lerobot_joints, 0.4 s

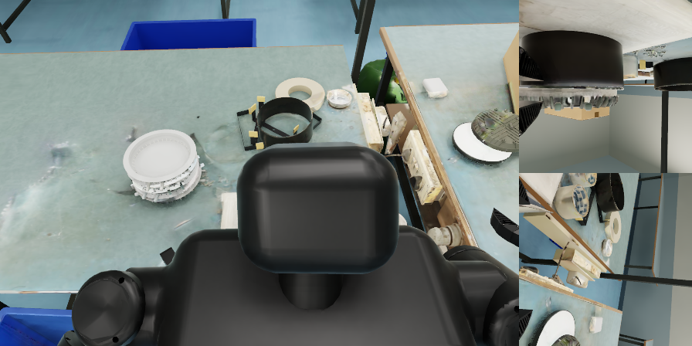R joints 35 -9 -72 -144 -31 40 68, 268 -433 144, 88 38 -28, 40 -91 4, 94. L joints 65 28 5 -150 98 26 -12, 212 55 71, 67 -74 0, 0 0 100, 21. Camera -155 44 769, 63 3 -78, 0 -100 -3
{"right_j1.pos": 35.1, "right_j2.pos": -8.7, "right_j3.pos": -72.1, "right_j4.pos": -143.9, "right_j5.pos": -31.3, "right_j6.pos": 40.3, "right_j7.pos": 68.4, "right_grip.pos": 100, "left_j1.pos": 64.9, "left_j2.pos": 27.6, "left_j3.pos": 5.1, "left_j4.pos": -149.9, "left_j5.pos": 98.2, "left_j6.pos": 26.3, "left_j7.pos": -11.9, "left_grip.pos": 22}

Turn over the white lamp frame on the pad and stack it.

{"right_j1.pos": 35.1, "right_j2.pos": -8.7, "right_j3.pos": -72.1, "right_j4.pos": -143.9, "right_j5.pos": -31.3, "right_j6.pos": 40.3, "right_j7.pos": 68.4, "right_grip.pos": 100, "left_j1.pos": 60.2, "left_j2.pos": 25.7, "left_j3.pos": 1.8, "left_j4.pos": -148.5, "left_j5.pos": 97.6, "left_j6.pos": 27.1, "left_j7.pos": -8.6, "left_grip.pos": 18}
